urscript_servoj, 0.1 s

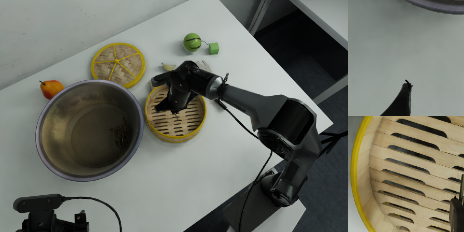R joints 16 113 -86 6 63 22, 380 -159 81, 4 11 -99, -11 -99 -11, 3. L joints -12 66 -54 0 61 16, 251 243 187, 35 -7 -94, -46 -88 -10, 77. Camera 144 1 783, 29 -20 -94, -54 -84 1
servoj([0.2788, 1.9771, -1.5039, 0.1042, 1.1007, 0.3819]) # right
rq_move(247) # right
servoj([-0.2083, 1.1443, -0.9418, 0.0017, 1.0633, 0.2712]) # left
rq_move(57) # left

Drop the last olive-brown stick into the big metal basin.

servoj([0.3562, 1.9951, -1.7445, 0.2346, 1.2093, 0.5723]) # right
rq_move(255) # right
rq_move(55) # left
